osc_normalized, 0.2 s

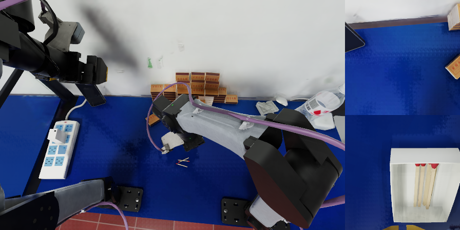R 219 -28 36, 11 -22 -97, 89 46 0, 0. L 278 270 303, 47 -2 -88, -3 -100 0, 93. Camera 19 -5 628, 44 9 -89, 11 -99 -5

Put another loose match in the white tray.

[-0.085, 0.029, 0.039, 0.087, 0.032, -0.174, 1.00, 0.000, 0.000, 0.000, 0.000, 0.000, 0.000, -1.00]
